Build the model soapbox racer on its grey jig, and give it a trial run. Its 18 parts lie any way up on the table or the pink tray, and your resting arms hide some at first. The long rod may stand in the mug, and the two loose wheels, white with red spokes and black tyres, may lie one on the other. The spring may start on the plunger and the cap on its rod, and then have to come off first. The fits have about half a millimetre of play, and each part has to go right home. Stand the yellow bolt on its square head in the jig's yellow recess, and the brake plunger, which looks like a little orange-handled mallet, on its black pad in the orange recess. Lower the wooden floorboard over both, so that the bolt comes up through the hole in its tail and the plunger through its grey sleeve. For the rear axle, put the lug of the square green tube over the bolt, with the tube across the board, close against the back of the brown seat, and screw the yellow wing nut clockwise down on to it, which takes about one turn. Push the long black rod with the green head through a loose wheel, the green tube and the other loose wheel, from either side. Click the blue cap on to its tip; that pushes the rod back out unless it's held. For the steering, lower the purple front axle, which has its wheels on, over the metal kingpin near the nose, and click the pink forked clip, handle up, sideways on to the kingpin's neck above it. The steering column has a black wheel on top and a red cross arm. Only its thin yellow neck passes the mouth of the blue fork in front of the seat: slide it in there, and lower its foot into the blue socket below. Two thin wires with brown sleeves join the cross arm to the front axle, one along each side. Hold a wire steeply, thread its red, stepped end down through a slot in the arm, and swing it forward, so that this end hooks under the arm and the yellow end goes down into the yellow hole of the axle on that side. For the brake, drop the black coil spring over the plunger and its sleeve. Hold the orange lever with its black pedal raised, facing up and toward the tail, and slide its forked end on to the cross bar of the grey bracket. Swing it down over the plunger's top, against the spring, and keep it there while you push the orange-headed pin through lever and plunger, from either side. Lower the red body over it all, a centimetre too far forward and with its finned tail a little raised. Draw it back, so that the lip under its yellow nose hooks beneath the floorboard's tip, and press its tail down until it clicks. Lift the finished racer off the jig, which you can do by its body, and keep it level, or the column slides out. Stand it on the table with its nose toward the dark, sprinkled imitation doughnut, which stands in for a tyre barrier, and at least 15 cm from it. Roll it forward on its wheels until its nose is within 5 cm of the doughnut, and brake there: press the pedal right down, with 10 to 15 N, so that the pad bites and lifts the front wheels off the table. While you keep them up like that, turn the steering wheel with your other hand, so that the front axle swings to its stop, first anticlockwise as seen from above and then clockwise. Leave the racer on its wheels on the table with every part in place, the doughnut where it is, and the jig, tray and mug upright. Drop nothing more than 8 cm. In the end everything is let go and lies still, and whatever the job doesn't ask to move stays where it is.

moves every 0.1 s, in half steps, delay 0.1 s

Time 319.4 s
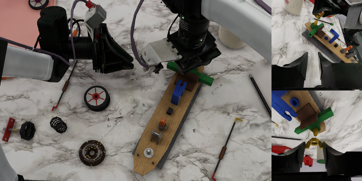C565 R532643341498600501449498586047 L485650338600509502506450413026

R481500492501494504490
R481500492501494504490
R481496494501496504490
R482494493501496504490
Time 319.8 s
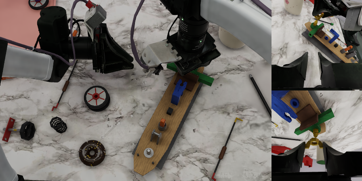C565 R532644340498600501448498586047 L485650338600509502506450413026

R488494494
R494494499
R498494501
R501494502
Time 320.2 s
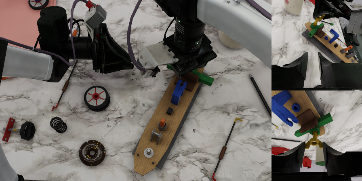C565 R530644340497600501447498585047 L485650338600509502506450413026

R501494502
R501494502
R501494502
R501494502
R501494502
R501494502
R501494502
R502496503
R502498506
R502502506502500503490
R500506507
R502510506
R502512503501500504490
R503510500
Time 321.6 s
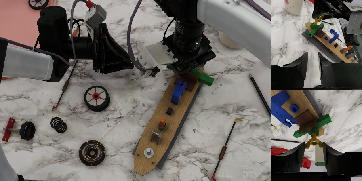C565 R529645340496600501447497584047 L485650338600509502506450413026

R503508500
R503502500
R504500502
R506500501
